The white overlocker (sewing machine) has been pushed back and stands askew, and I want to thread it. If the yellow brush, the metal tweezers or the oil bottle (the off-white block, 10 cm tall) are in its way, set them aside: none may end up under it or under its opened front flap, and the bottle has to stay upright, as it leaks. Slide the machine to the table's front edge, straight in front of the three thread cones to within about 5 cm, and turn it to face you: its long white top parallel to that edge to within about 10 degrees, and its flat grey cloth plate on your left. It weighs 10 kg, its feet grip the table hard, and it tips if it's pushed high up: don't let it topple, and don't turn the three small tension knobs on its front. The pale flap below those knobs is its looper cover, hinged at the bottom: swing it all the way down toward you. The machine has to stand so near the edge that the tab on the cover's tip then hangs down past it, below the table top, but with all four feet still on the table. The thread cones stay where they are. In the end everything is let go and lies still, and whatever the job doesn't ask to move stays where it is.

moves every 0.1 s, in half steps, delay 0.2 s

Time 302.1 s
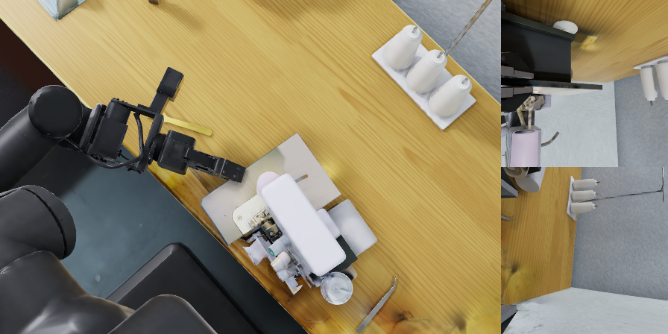C578 R557722222561528574577498437107e465677124 L493738300594514470512401490011e385706271

hold
hold
hold
L503500500501500502514
L503500500501500502514
L502500499502500499511
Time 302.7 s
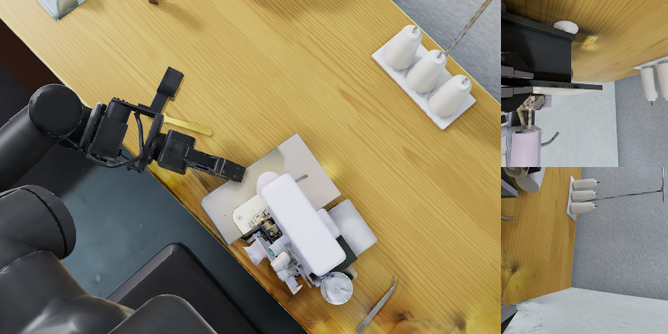C578 R557722222561528574577498437107e465677124 L493738300594514469512401490011e385706272

hold
hold
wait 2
L500500500496500495500
L503502500492502491500
L505504503487502485500
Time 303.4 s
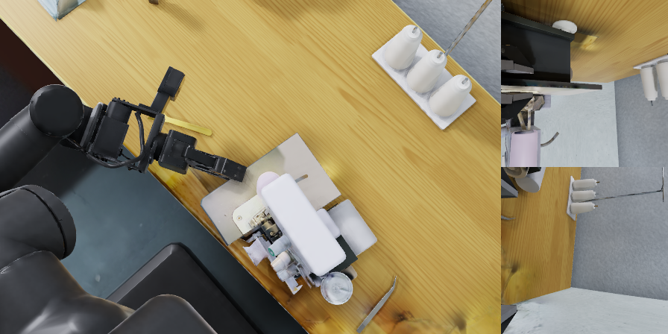C578 R557722222561528574577498437107e465677124 L493738300594515469512401489023e385706272

L508500503483502480500
L505502503491502489500
hold
hold
hold
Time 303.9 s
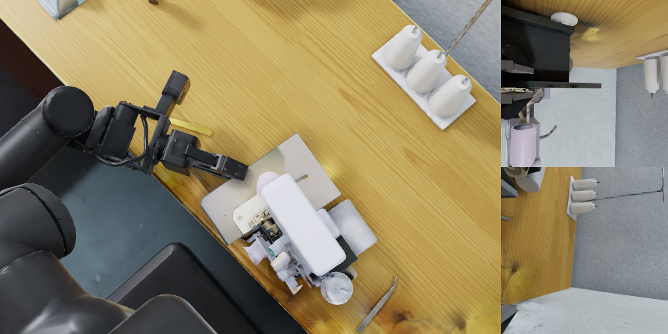C578 R557722222561528574577498437107e465677124 L494738300594501467501400499023e389708274

hold
L501500502499500498500
L504498502496500498500
L503498500497500500477
L501500502500500500477
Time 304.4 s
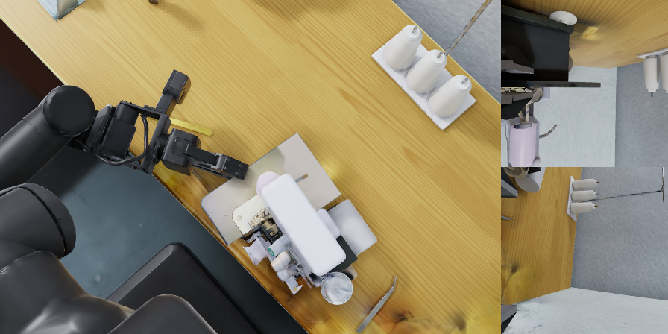C578 R557722222561528574577498437107e465677124 L495738301594500467500400499023e389708274

L500500500500500500488
L500500500500500500493
L500500500500500500493
L500500500500500500493
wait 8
L502492499500502497493
L505486496499502496493
L509480492498502494493
L509472489496502490493
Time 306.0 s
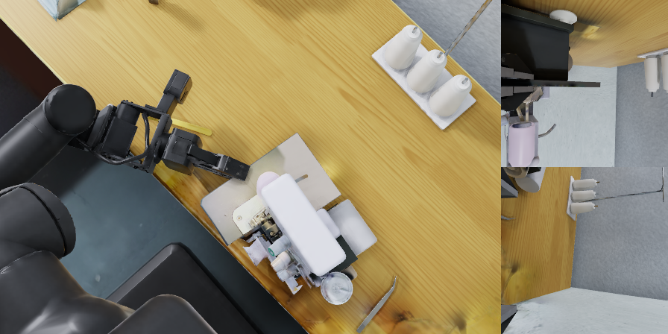C578 R557722222561528574577498437107e465677124 L495738301594500466500400500008e389708275

L509466489495502488493
L508460488495504488493
L508456485497504487493
L508450482498504486493
L509446479501504489493
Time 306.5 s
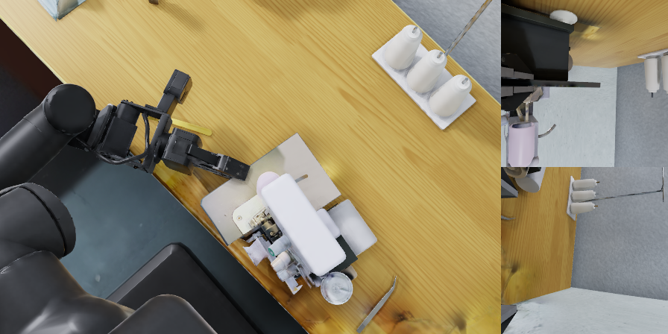C578 R557722222561528574577498437107e465677124 L495738301594500466500400500008e389708274

L512444477502506490493
L513444475499506490493
L513444473501506492492
L512444471502506490492
L510446472502506490492
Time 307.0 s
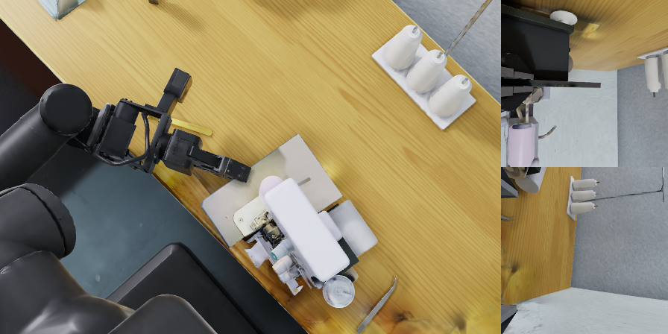C578 R557722222561528574577498437107e465677124 L495736300594505466504400495009e388708273

L510448472502506493492
L512448471502506493492
L509452471499506490492
L506456471498506489492
L506462471496506490492
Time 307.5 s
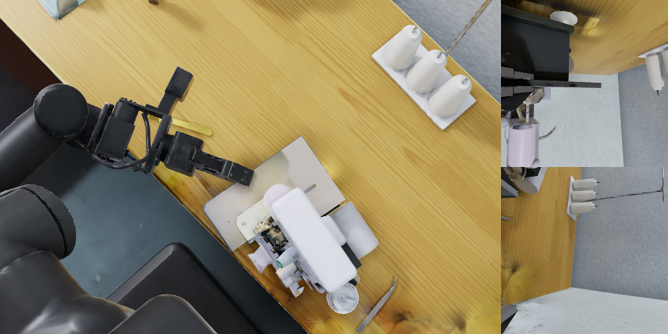C578 R557722222561528574577498437107e465677124 L496733298594511467508401489009e386707272

L506464471495506488492
L505466469494506490492
L505466469494506490492
L502468466494506490492
L501468465494506490492
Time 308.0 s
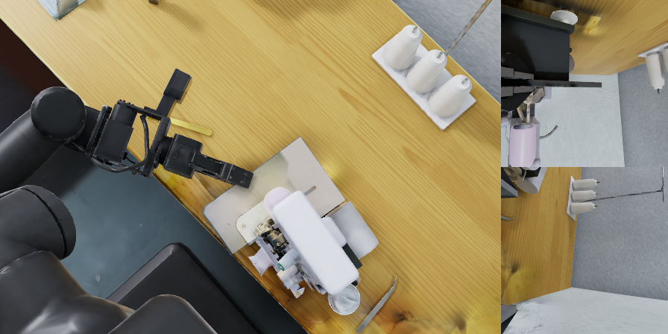C578 R557722222561528574577498437107e465677124 L496732297594512467509401488009e385706270

L498468464495504491493
L497468463496500490492
L498468464495500488492
L500468466494500490492
L499468472492502488492
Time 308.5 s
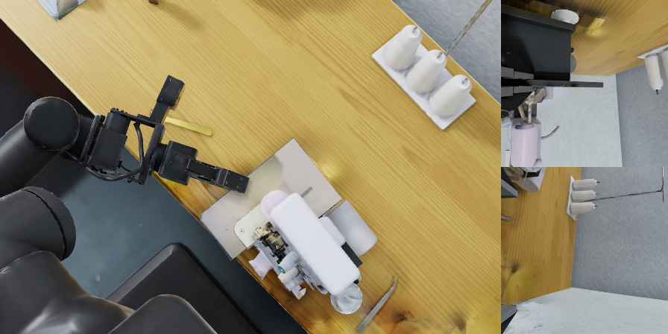C578 R557722222561528574577498437107e465677124 L494732295595512470509401488009e384705266

L499470477491502484492
L499474487489502481492
L502476493484504479493
L508470493489504481492
L509466495491504481492
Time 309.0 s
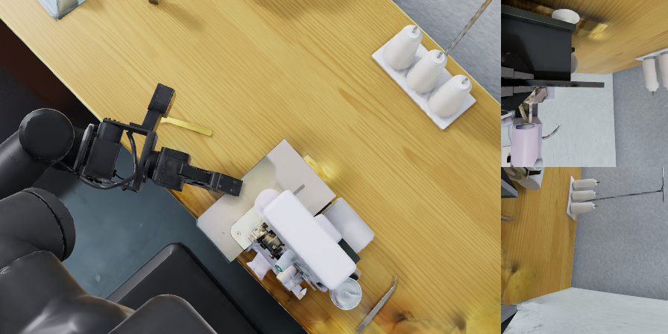C578 R557722222561528574577498437107e465677124 L492734294596508473507400493009e383705262

L507464496489504478492
L506466500489502478492
L509460498491502481492
L509458498494502484492
L509460498497502484492
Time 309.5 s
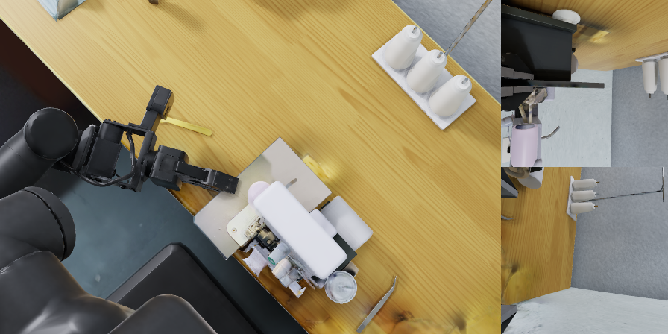C578 R557722222561528574577498437107e465677124 L490738296596503473502400499009e385706264

L507464499495502485492
L508466501497502487492
L508470501497502487492
L507472502497500487492
L507474502498500491493
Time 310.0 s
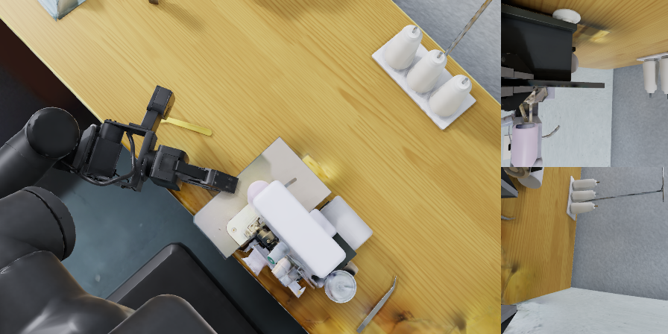C578 R557722222561528574577498437107e465677124 L490738296596501473501400500008e385706264

L507478505499500493493
L507482505499498493493
L505486506499498496492
L504488507
L501492507500498497492
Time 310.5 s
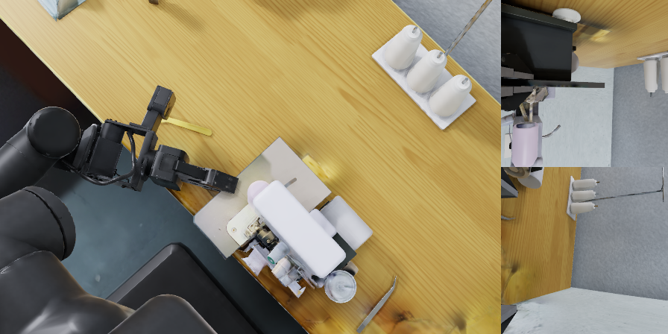C578 R557722222561528574577498437107e465677124 L490738296596500472500400500008e385707265

L501494507
L501494507
L504494507
L508494506
L508494506
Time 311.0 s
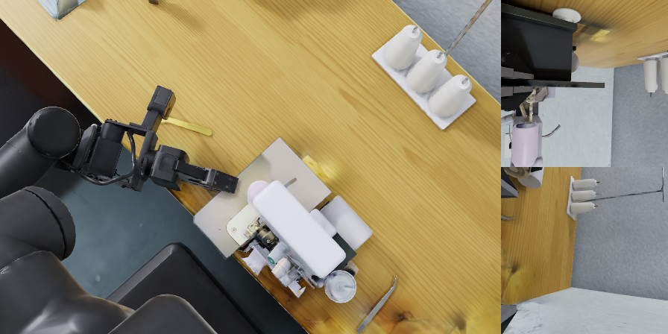C578 R557722222561528574577498437107e465677124 L490738296596500472500400501008e385707265

L500500500500500500492
hold
L500500500
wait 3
L500500500
L500500500
L500500500500500500520
L500500500500500500520
L499498498500500500516
L499498498500500500505
L498500501
hold
hold
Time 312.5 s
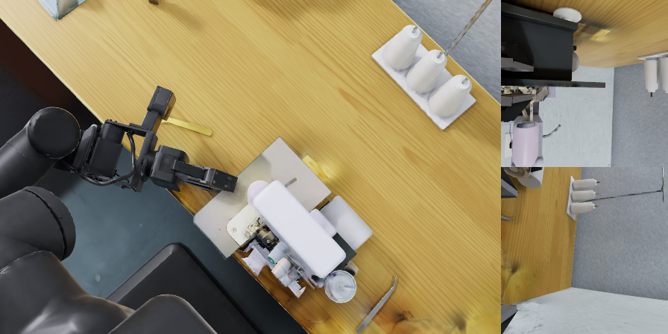C578 R557722222561528574577498437107e465677124 L490738295596500472500400501027e385706265

hold
L489500502
L476498505
L471500507
L471500507
L473502505
L474496501513504497495
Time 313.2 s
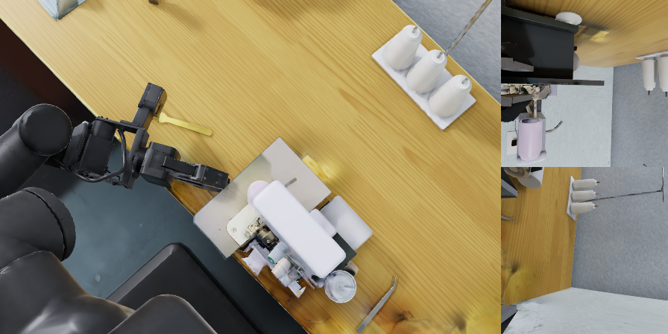C578 R557722222561528574577498437107e465677124 L487737297596499472500400500027e383705265

L478488496526508493495
L483478493533510492500
L485476489535510491500
L487474488535510491500
L487476488535510491500
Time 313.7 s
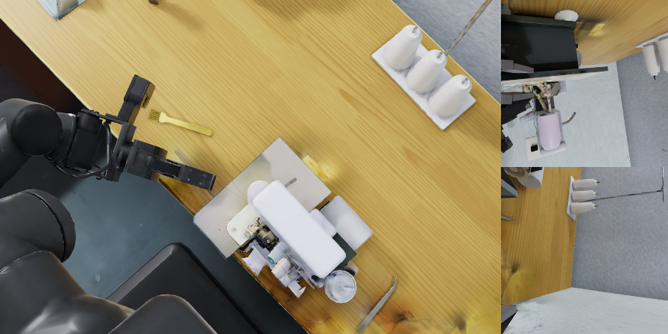C578 R557722222561528574577498437107e465677124 L481734297594501467494402481023e378700265

L488478486536508490500
L490480485535508491500
L493482482535510491500
L496484483535510491500
L499486480535510491500
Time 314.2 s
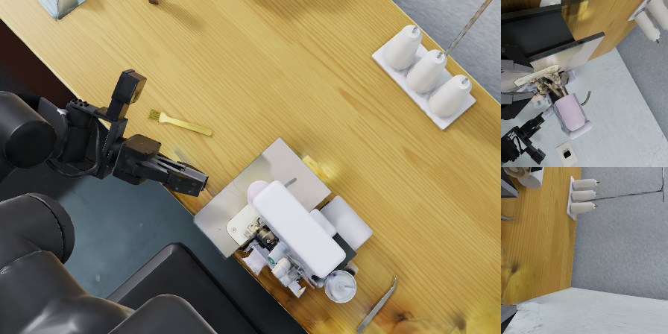C578 R557722222561528574577498437107e465677124 L478729294592504461484413454023e374695263

L502490477535510491500
L505492475533510490500
L508494472533510490500
L510496472533510490500
L512498471533510490500
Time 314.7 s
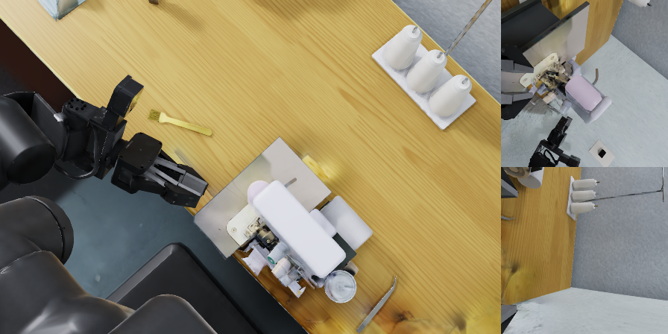C578 R557722222561528574577498437107e465677124 L478727290588512455471437428023e371692260

L513500470533510490500
L514500467532510491500
L514500467532510491500
L513500470533510490500
L515500471533510490500
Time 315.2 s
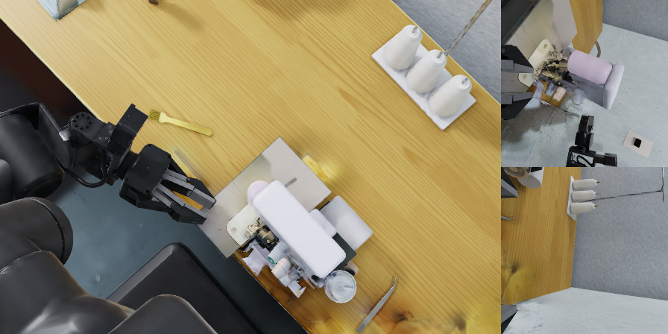C578 R557722222561528574577498437107e465677124 L480727284586519452461464415023e371691257

L513500473532508491500
L508498482519504494500
L508498482516504494500
L510500481523506493500
L509498479520506493500
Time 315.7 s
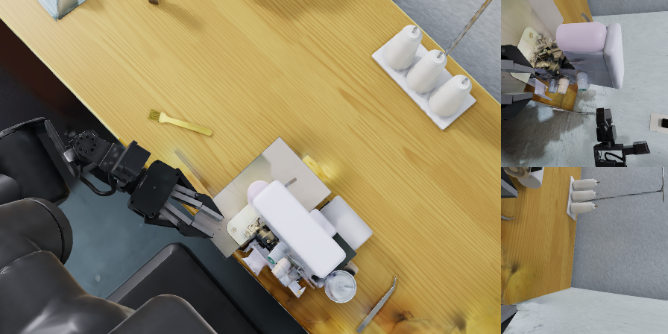C578 R557722222561528574577498437107e465677124 L484728278584527453453493412023e371691255

L508498482518506493500
L508498482519506494500
L508498485517506496500
L507498486515504495500
L507500486513504494500
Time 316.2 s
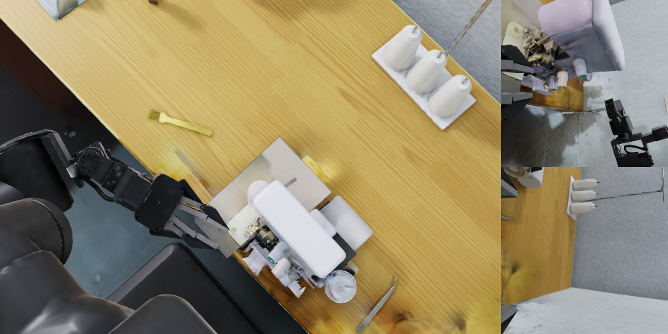C578 R557722222561528574577498437107e465677124 L486728274583532454448513416023e371691255

L505498485512504495500
L505500490511502498500
L505498490512504495500
L505498488512504495500
L505500490509502498500
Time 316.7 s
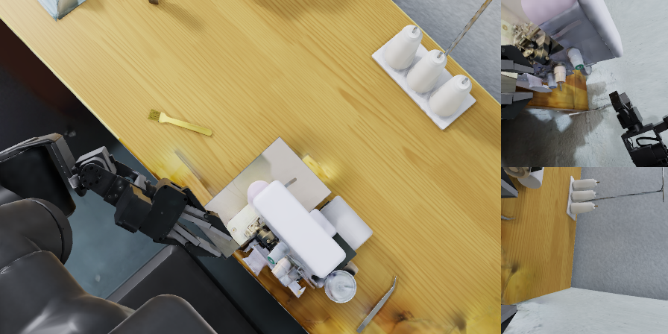C578 R557722222561528574577498437107e465677124 L487728272582535455446525420023e371691254

L505496490510502496500
L505498490512504495500
L505498488510504496500
L506498489510502496500e505504490
L506496489512504495500
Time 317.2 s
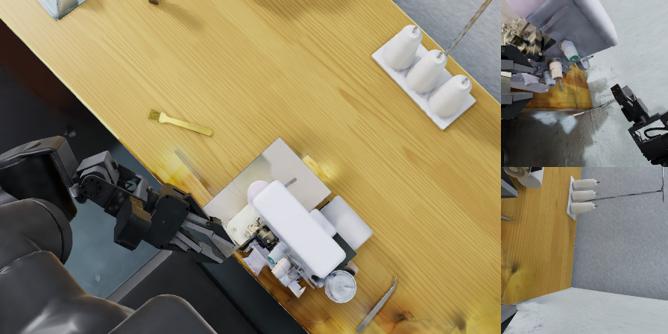C578 R557722222561528574577498437107e465677124 L488728269582537457444535425023e371691254

L506498489512504495500
L505496493506502498500
L503496497
hold
hold
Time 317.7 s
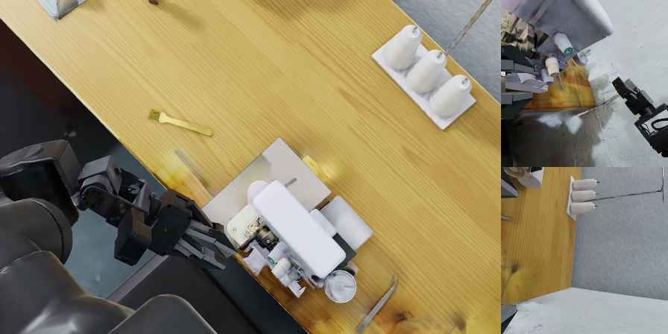C578 R557722222561528574577498437107e465677124 L489728268582539458443542429023e371691253

hold
L512502495
L523506490
L526508488500500497500
L526508488
L518506493
L512508489502500496500
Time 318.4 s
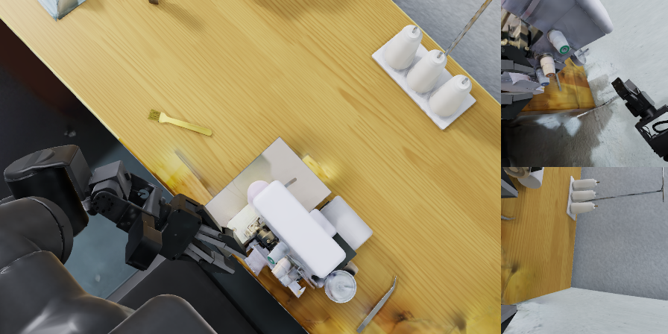C578 R557722222561528574577498437107e465677124 L493730266582538458443543429023e373694253

L511516482505498493500
L507512486
L495510488505500493500
L485512486511500488500
L478518484511500488500
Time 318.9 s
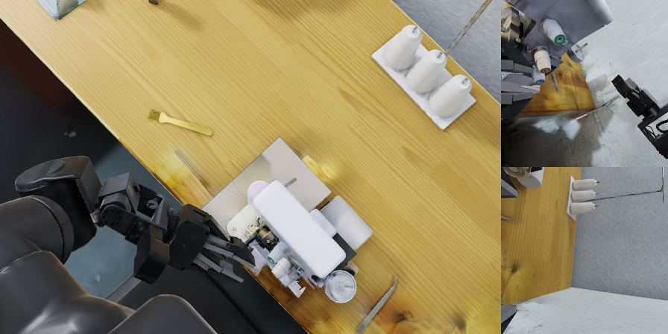C578 R557722222561528574577498437107e465677124 L496732263584536459446547430023e375696251

L478520484511500488500
L480522486511500488500
L480522486511500488500
L481524487511500488500
L483524486511500488500
